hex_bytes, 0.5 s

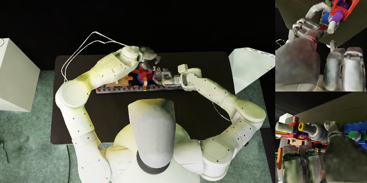R 111 1131 503, -53 35 77, 82 0 57, 56, tips -38 -63 203, -35 -128 203, -15 -76 99, 4 -80 92, 22 -87 79. L 75 1045 502, 29 94 -17, 49 1 87, 28, tips -34 86 194, -32 121 194, -12 79 97, 5 80 91, 24 86 80. Camera 1301, -1 95 32, 100 1 0

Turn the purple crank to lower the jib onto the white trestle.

7DF7FC84F80080080063A800800800800800800800800800800800800800800800800800800800800800AF3800800800800800800800800800800800800800800800
